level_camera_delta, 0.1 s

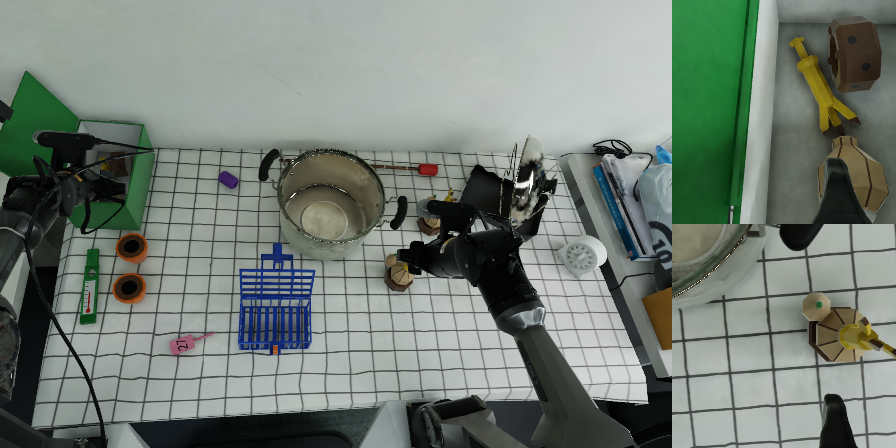R 270 669 289, 1 94 33, 100 1 -4, 49. L -340 733 435, -9 79 60, 100 7 6, 46. Camera 864, 14 88 46, 99 -16 0

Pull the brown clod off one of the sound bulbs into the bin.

R500500500500500500499 L499477501502500500502
